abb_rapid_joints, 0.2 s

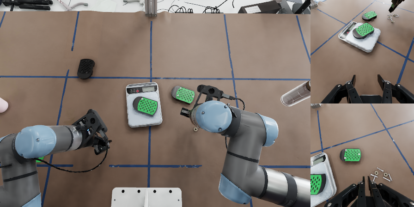R joints 23 -67 109 -90 89 93, 391 -189 71, 26 -7 -96, -32 -95 -2, 13. L joints -18 -102 -109 -123 -92 -25, 320 173 56, 22 -30 -93, -81 -58 0, 71. Camera 192 -21 786, 33 -1 -94, 0 -100 1
T_ROB_R: MoveAbsJ [22.7,-67.3,109.1,-89.8,88.8,93.3], vmax, fine, tool0;
T_ROB_R: g_MoveTo 12.5;
T_ROB_L: MoveAbsJ [-18.0,-102.3,-109.0,-123.3,-91.8,-25.5], vmax, fine, tool0;
T_ROB_L: g_MoveTo 71.4;

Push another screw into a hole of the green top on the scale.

T_ROB_R: MoveAbsJ [13.3,-90.2,111.6,-57.0,67.5,61.0], vmax, fine, tool0;
T_ROB_R: g_MoveTo 12.8;
T_ROB_L: g_MoveTo 71.2;
